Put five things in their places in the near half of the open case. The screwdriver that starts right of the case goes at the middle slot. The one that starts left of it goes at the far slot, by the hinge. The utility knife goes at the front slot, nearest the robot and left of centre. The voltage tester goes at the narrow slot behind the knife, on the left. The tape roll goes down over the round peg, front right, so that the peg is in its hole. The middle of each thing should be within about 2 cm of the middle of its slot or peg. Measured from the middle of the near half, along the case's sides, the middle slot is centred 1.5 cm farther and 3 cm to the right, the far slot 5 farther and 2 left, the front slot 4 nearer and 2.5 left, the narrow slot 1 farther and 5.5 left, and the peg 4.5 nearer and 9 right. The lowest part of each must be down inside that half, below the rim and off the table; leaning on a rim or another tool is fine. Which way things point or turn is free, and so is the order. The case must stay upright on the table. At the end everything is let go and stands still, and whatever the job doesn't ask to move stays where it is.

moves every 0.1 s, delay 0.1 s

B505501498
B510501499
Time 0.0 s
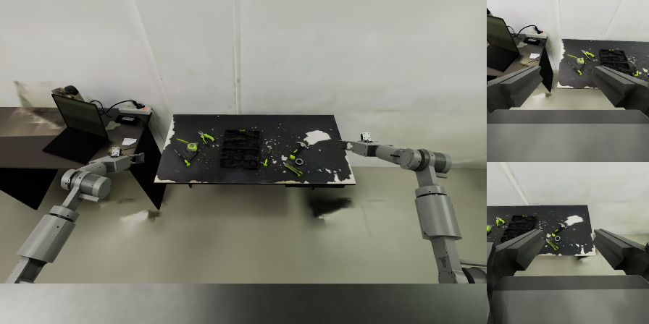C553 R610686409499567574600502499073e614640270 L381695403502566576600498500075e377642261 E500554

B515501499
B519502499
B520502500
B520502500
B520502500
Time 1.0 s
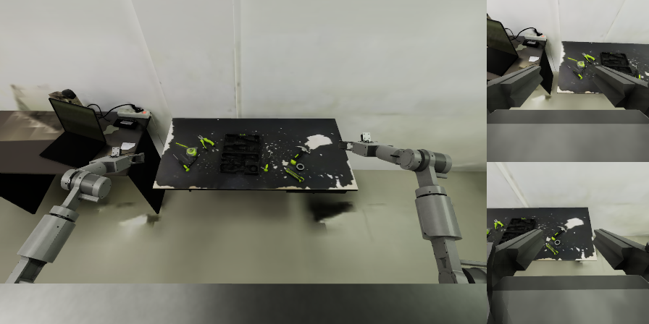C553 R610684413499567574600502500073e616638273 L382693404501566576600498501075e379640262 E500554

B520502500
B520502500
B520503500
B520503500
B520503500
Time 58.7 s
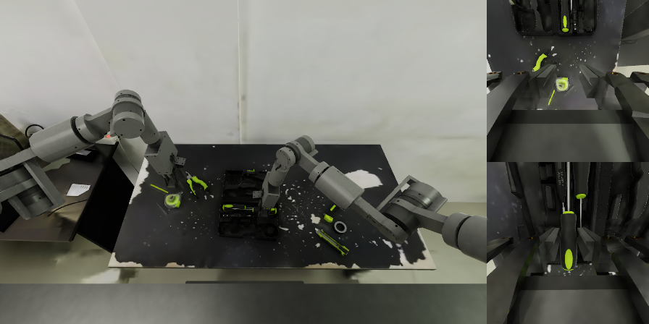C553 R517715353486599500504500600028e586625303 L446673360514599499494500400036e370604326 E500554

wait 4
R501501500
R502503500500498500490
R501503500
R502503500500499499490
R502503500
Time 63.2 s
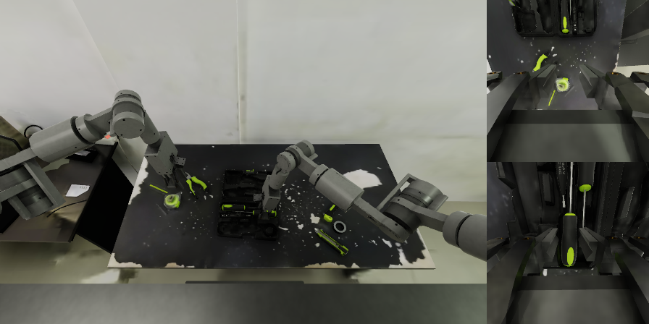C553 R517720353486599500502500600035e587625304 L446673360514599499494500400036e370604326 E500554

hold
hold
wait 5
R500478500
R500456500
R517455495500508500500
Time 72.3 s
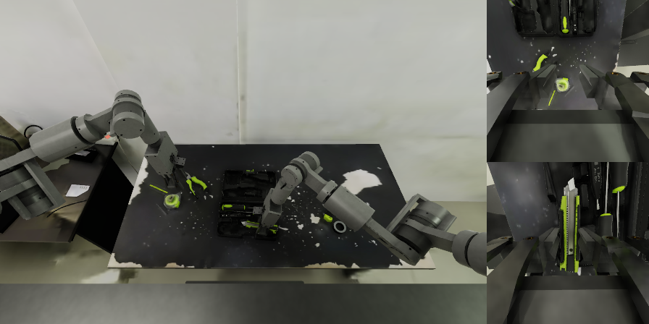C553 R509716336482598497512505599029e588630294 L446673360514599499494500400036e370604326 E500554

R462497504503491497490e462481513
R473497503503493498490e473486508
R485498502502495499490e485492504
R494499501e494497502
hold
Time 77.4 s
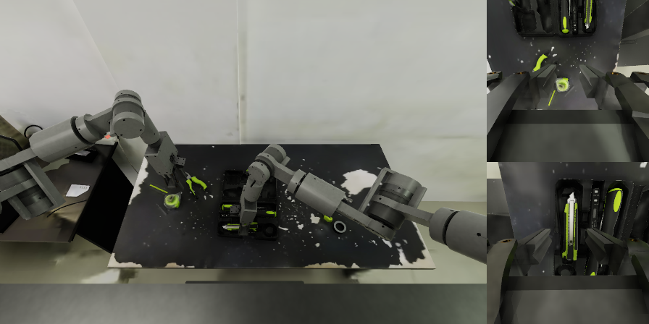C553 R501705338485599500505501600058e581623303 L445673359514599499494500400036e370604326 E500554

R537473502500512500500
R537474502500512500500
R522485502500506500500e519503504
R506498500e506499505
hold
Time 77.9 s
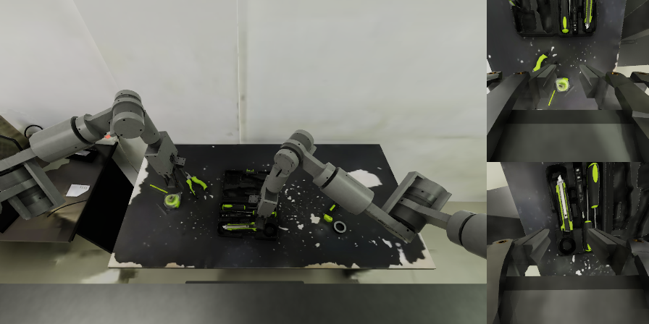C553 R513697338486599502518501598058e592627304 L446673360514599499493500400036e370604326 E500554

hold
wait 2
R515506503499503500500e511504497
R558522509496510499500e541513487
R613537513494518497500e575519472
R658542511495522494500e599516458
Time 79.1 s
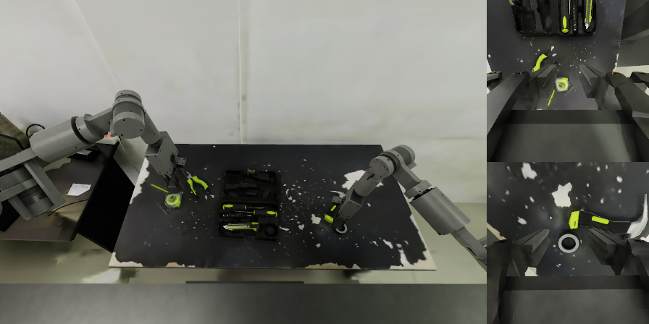C553 R598714342499600500555501584058e639631283 L446673360514599499493500400036e370604326 E500554

R508500499
hold
hold
hold
R496503498500504501511
R493506495500507501511
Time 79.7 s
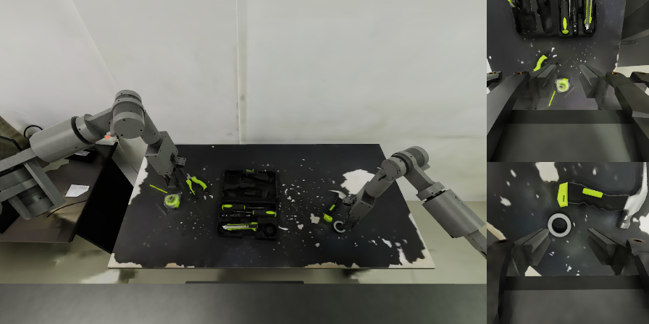C553 R599714342500600500556500583060e643630281 L446673360514599499493500400036e370604326 E500554

R492507495500508500509
R494506496500507500500
R495507497500505500500
R496508497500503500500
R496507498500503500500
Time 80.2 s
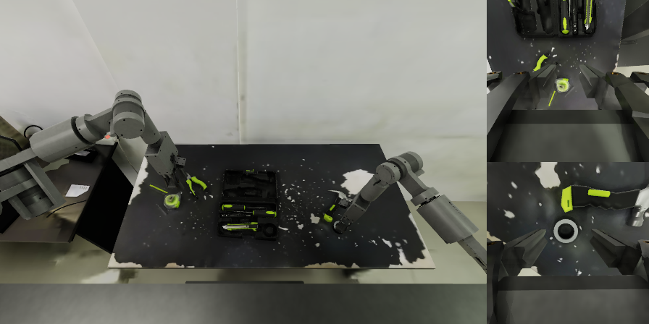C553 R596718340499600500565500576067e640632278 L446673360514599499493500400036e370604326 E500554

R497506498500503500500
R498504499
R500503500
R500504500
R500505500
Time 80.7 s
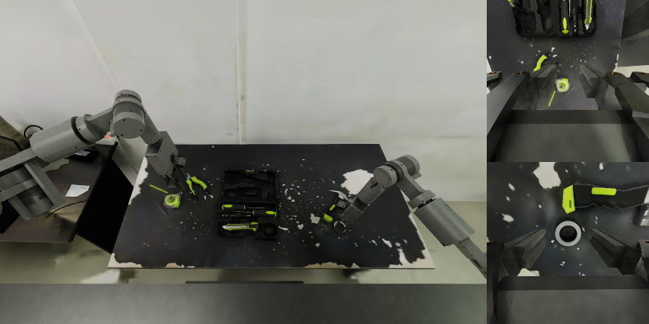C553 R595720340499600501567500574067e638633278 L446673360514599499493500400036e370604326 E500554

R500505500
R500504500
R499504500
R499503500
R500502500
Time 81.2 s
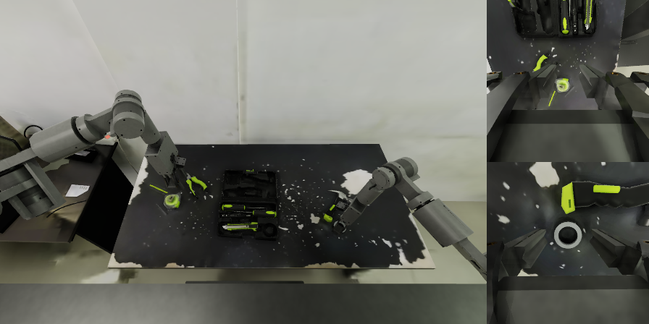C553 R595722340499600501568500574067e638633277 L446673360514599499493500400036e370604326 E500554

R500503500
R500503500
R500503500
R500504500
R499504500
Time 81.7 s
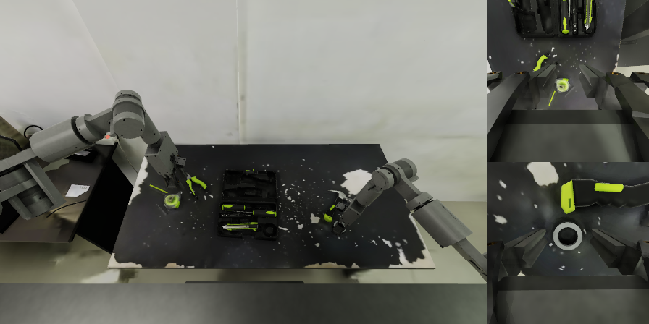C553 R595724340499600501568500574067e638633277 L446673360514599499493500400036e370604326 E500554

R499503500
R500503500
R500502500
hold
hold
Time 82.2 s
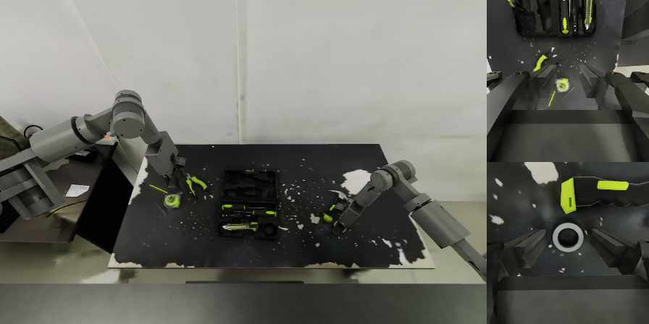C553 R595725340499600501568500574067e637633277 L446673360514599499493500400036e370604326 E500554

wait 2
R500500501500500500460
R500500501500500500460
R500500500500500500460
R500500500500500500460
R500500500500500500460
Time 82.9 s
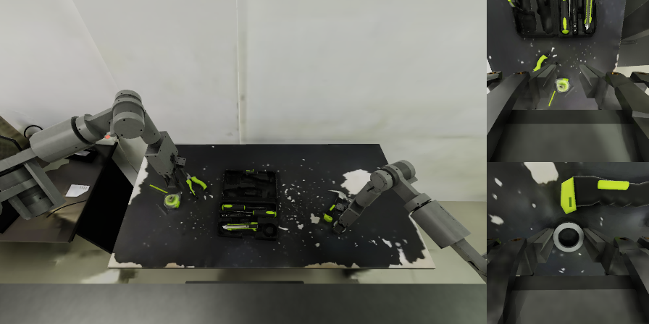C553 R595725340499600500568500574044e638633277 L446673360514599499493500400036e370604326 E500554

R500500500500500500460
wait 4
R500477500
R500454500
R489461500500502500490
R478475500500504500490
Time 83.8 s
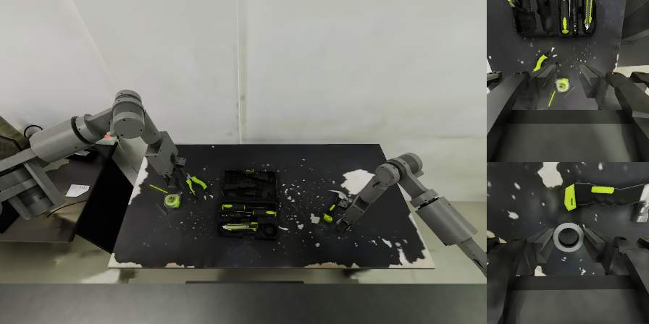C553 R594713339500600500569500573044e637633279 L446673360514599499493500400036e370604326 E500554

R473479498500505500490
R473479498500505500490
R484488499
R495497501
hold
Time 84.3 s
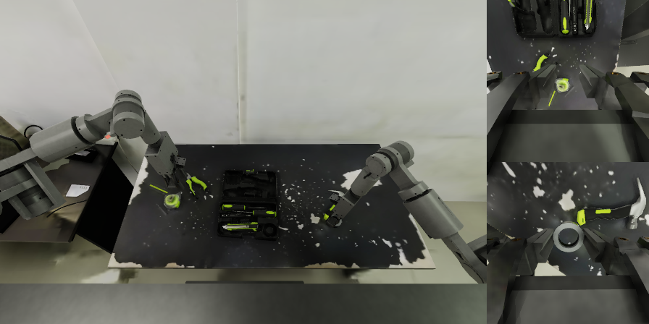C553 R584705338499600500573500569044e629634283 L446673360514599499493500400036e370604326 E500554

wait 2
R487503499499498501490e493501503
R452513497498492502490e471503511
R415520495498484503490e446503520
R396520493499478502490e431499524
R395514492501476500490e426493524
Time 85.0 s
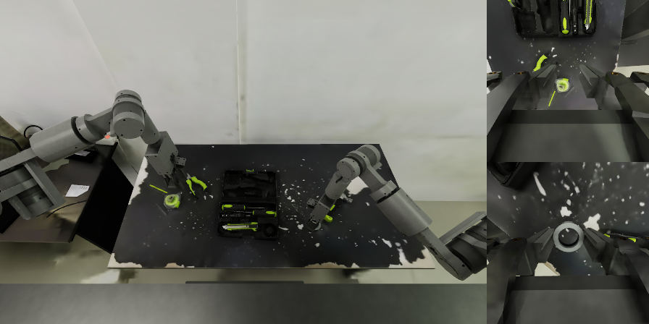C553 R554713336497600496557504582044e614634288 L446673360514599499493500400036e370604326 E500554

R415507493503480498490e438490519
R446502496503486498490e459491511
R479499499502494500490e484496504
R496499500
hold
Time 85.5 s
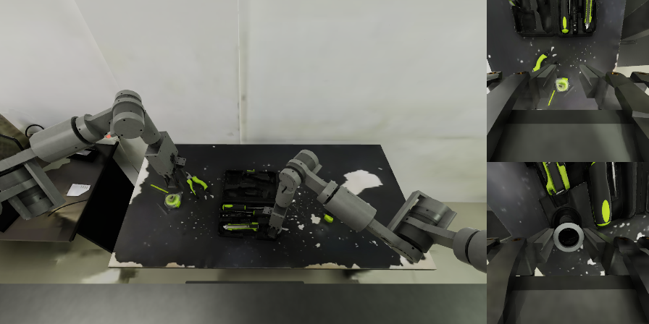C553 R529715334499600500539500592044e593631294 L446673359514599499494500400036e370604326 E500554

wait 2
R498501500
R496501501
R495501501
R496501501
R497500500
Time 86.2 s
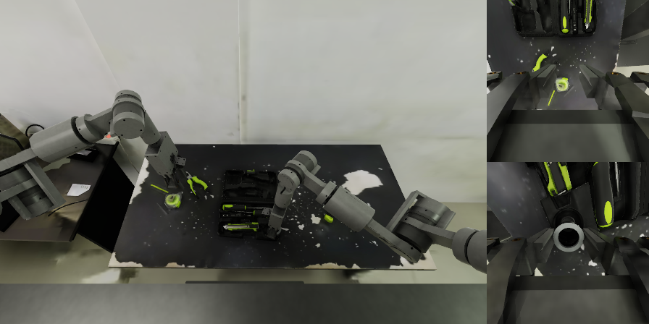C553 R528716334499600500539501592044e592631294 L446673359514599499493500400036e370604326 E500554

R497500500
R497501501
R497501501
R497501501
R497501500
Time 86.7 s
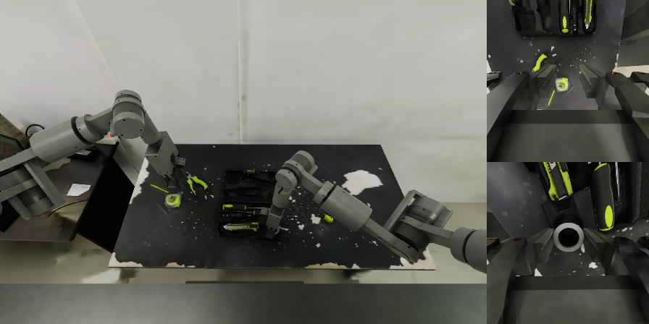C553 R527716334499600500539501592044e591631295 L446673359514599499493500400036e370604326 E500554

R498501500e500497506
R498502500e500497507
R498501501
R499501500
R500502500
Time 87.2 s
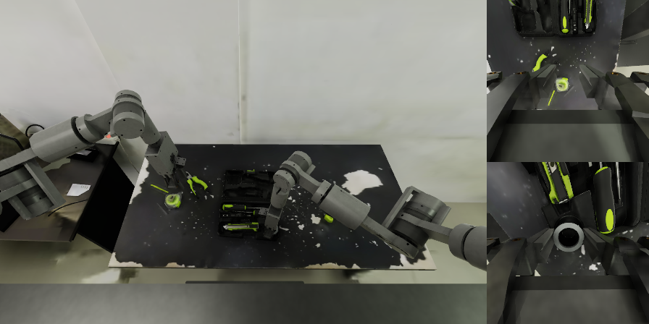C553 R526717334499600500538500592044e591630296 L446673359514599499493500400036e370604326 E500554

hold
hold
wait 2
R499501501
R499503501
R500503501
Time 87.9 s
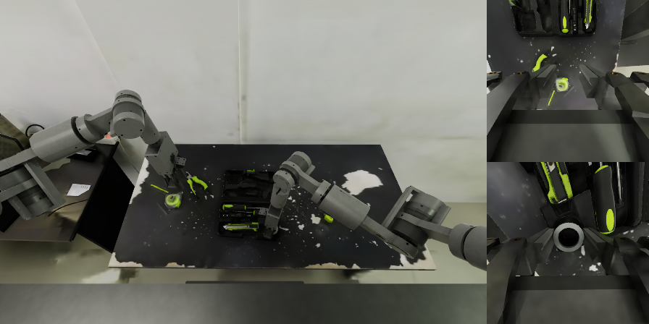C553 R526718335499600500539500592044e591630296 L446673359514599499493500400036e370604326 E500554

R500503501
R500503500
R500503500
R500503500
R500503500
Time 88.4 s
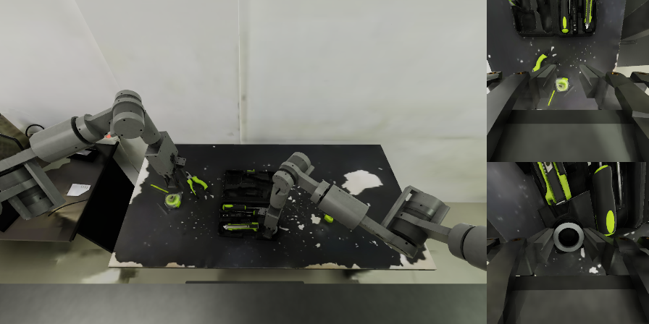C553 R525720335499600500539500592044e591630297 L446673359514599499493500400036e370604326 E500554

R500503500
R500503500e501498505
R500504500e501498506
R501503500
R500502500
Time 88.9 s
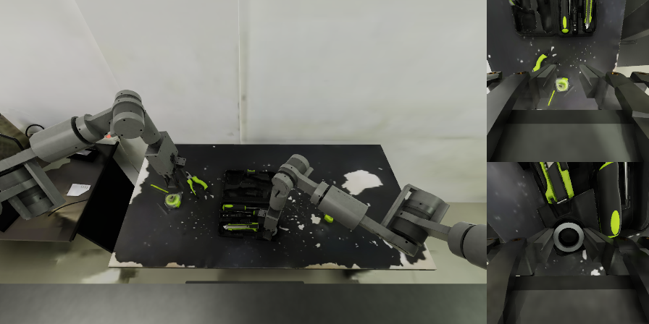C553 R525721335499600500539501592044e591630297 L446673359514599499493500400036e370604326 E500554

R500503501
R500500500
R500500500
hold
hold
R500500500500500500514
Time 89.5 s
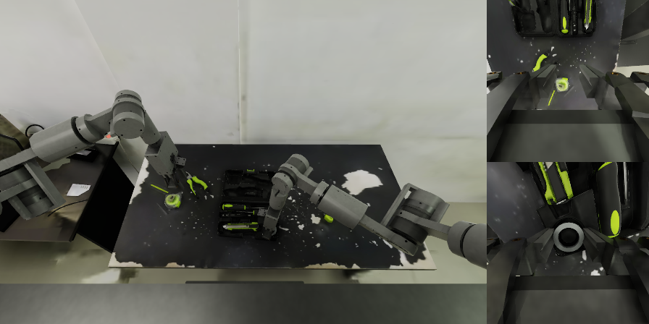C553 R525721335499600500539501592044e591630297 L446673359514599499493500400036e370604326 E500554

R500500500500500500510
R500500500500500500509
R501501500500500500505
hold
hold
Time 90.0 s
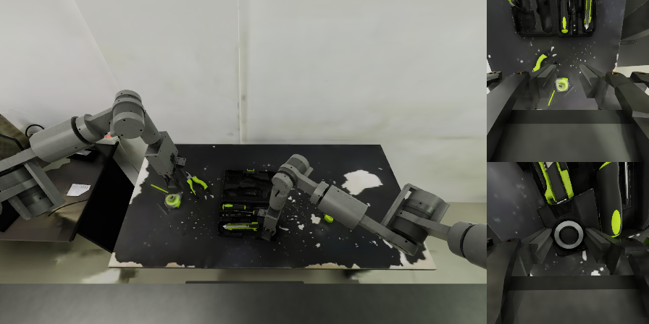C553 R525722335499600500539501592051e592630298 L446673359514599499493500400036e370604326 E500554

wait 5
R500477500
R500454500
R520455501
R538462501
R547467500
R545466500
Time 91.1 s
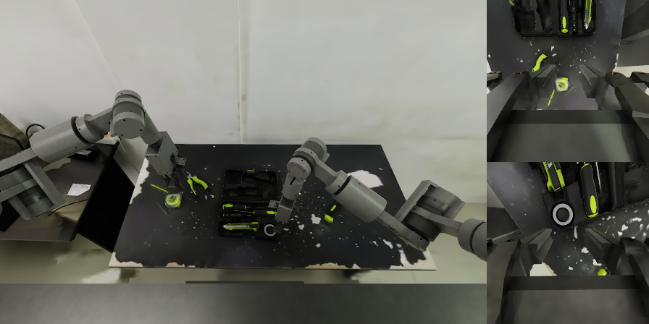C553 R538701335499600500538500592051e602629301 L446673359514599499493500400036e370604326 E500554

R546466500
R545467500
R546466500
R546466500
R545466500
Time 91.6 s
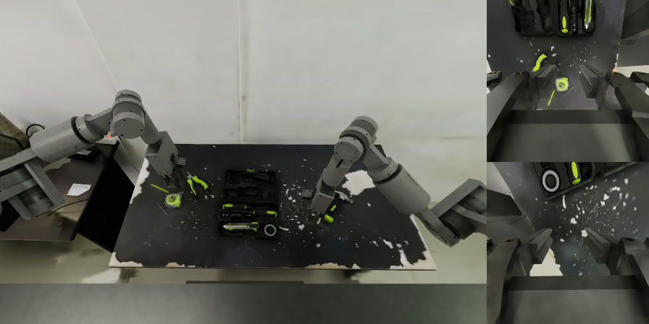C553 R562682335499600500539500592051e619628303 L446673359514599499493500400036e370604326 E500554

R545465501
R525481501
R508495500
hold
hold
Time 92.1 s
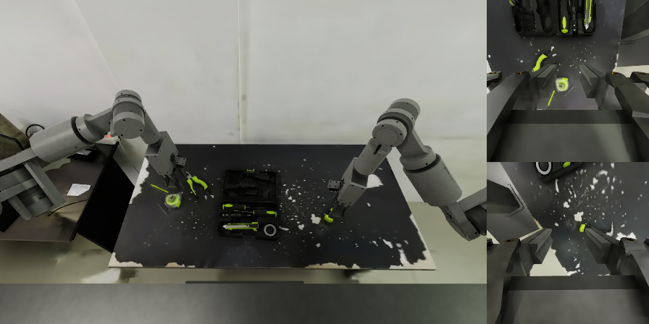C553 R573673335499600500539500592051e628625304 L446673359514599499493500400036e370604326 E500554

hold
hold
hold
hold
hold
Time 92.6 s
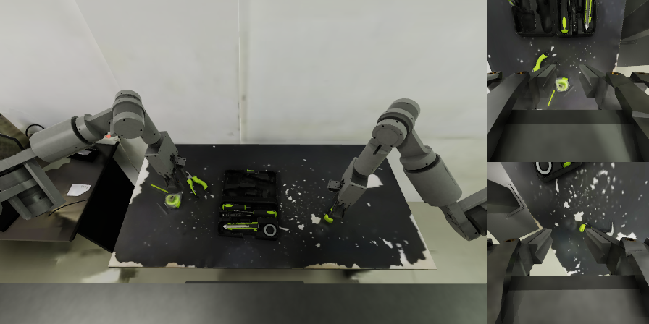C553 R573673335499600500539500592052e628625304 L446673359514599499493500400036e370604326 E500554

hold
hold
hold
hold
hold
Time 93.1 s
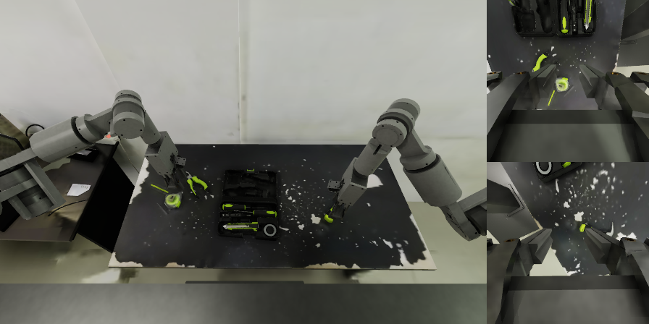C553 R573673335499600500539500592052e628625304 L446673359514599499493500400036e370604326 E500554

hold
hold
hold
hold
hold
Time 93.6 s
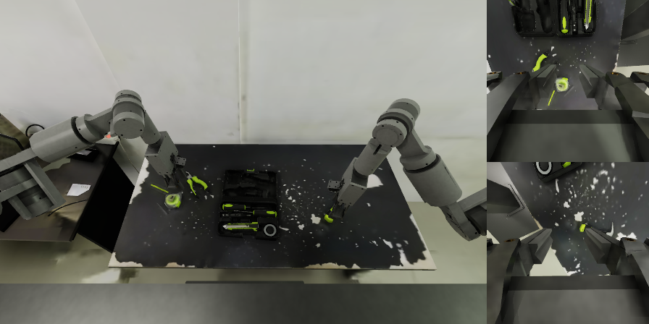C553 R573673335499600500539500592052e628625304 L446673359514599499493500400036e370604326 E500554

done
